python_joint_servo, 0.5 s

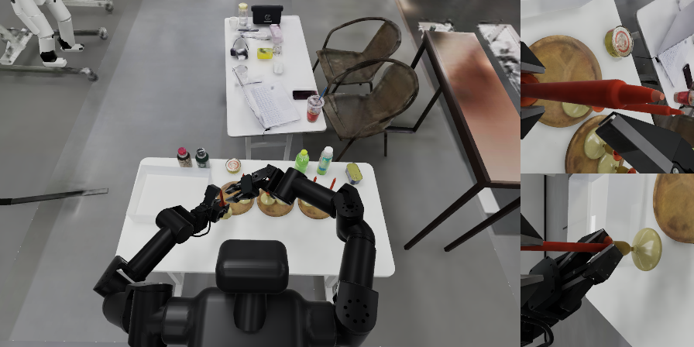R joints -79 -19 99 -67 120 -5 -46, 500 104 234, -13 83 -55, -99 -16 1, 30. L joints -19 39 -34 -108 50 47 13, 512 140 131, 66 -37 -65, -48 -88 0, 33. Camera -109 -12 1338, 55 0 -84, 3 -100 2
right.servo_j([-1.374, -0.328, 1.737, -1.161, 2.095, -0.094, -0.799])
right.gripper.move(0.030)
left.servo_j([-0.324, 0.688, -0.596, -1.881, 0.880, 0.828, 0.233])
left.gripper.move(0.033)

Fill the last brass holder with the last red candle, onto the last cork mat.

right.servo_j([-1.307, -0.818, 1.752, -1.837, 1.963, -0.246, -0.142])
left.servo_j([-0.519, 0.414, -0.605, -1.464, 0.794, 0.780, 0.320])
left.gripper.move(0.020)
